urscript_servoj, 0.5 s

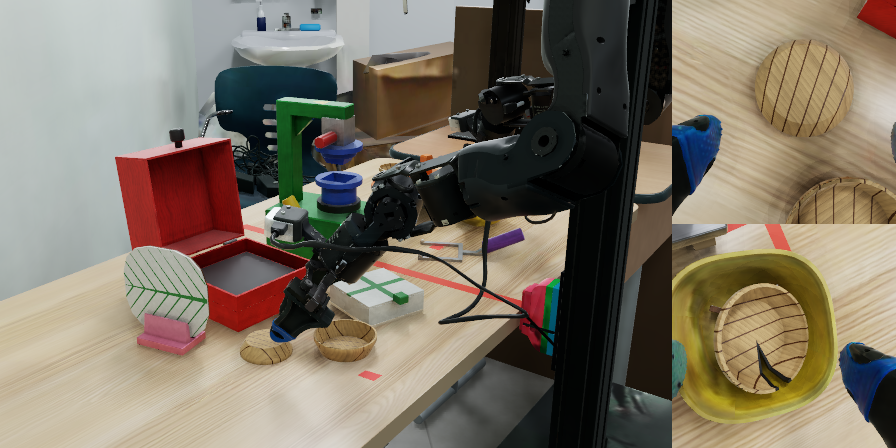R joints 5 11 -1 77 1 -25 -59, 295 -277 66, 32 -38 -87, -44 -87 22, 73. L joints 12 -29 11 82 -42 27 22, 269 289 50, 59 26 -77, 40 -92 0, 83. Camera -266 912 470, 56 -75 -34, -80 -60 -1
servoj([0.0947, 0.1859, -0.0230, 1.3478, 0.0178, -0.4429, -1.0286]) # right
rq_move(58) # right
servoj([0.2086, -0.5114, 0.1837, 1.4327, -0.7284, 0.4672, 0.3896]) # left
rq_move(30) # left

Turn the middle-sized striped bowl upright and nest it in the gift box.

servoj([0.0757, 0.2123, -0.0381, 1.4828, -0.0325, -0.4574, -1.1559]) # right
rq_move(61) # right
servoj([0.2154, -0.4843, 0.1526, 1.4322, -0.6852, 0.4460, 0.4040]) # left
rq_move(28) # left
